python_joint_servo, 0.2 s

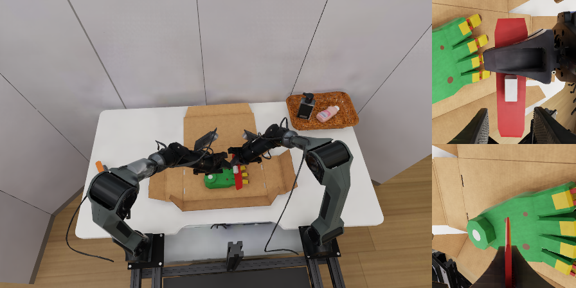R joints 21 111 -61 55 48 -20, 285 -40 103, -11 66 -75, 2 -75 -66, 2. L joints -32 98 -49 -71 38 19, 245 -2 161, 6 -73 -68, 4 -68 73, 38. Camera -147 23 1051, 48 0 -88, -4 -100 -2
right.servo_j([0.367, 1.940, -1.059, 0.961, 0.844, -0.354])
right.gripper.move(0.002)
left.servo_j([-0.558, 1.711, -0.863, -1.245, 0.662, 0.339])
left.gripper.move(0.038)

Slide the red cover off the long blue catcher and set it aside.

right.gripper.move(0.000)
left.servo_j([-0.558, 1.708, -0.866, -1.249, 0.664, 0.349])
left.gripper.move(0.039)
